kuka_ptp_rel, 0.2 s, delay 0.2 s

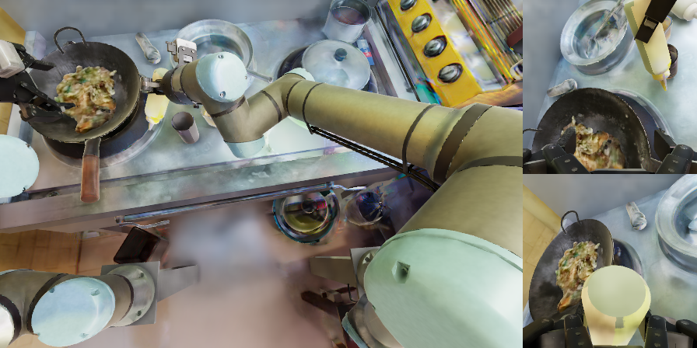R joints 126 -66 100 -173 -77 -144, 499 230 242, 46 60 -65, 26 -79 -55, 51. L joints 81 -115 126 -136 -96 -117, 451 411 319, 54 -18 -82, -82 -35 -46, 82. Camera 82 16 753, 32 -6 -94, -6 -100 4

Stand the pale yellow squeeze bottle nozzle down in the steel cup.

R: PTP_REL {A1 1.85, A2 -0.56, A3 -0.84, A4 2.46, A5 -5.85, A6 -8.98}
R: GRIP(12.1)
L: PTP_REL {A1 -0.05, A2 0.02, A3 0.05, A4 0.12, A5 0.03, A6 -0.03}
L: GRIP(81.7)
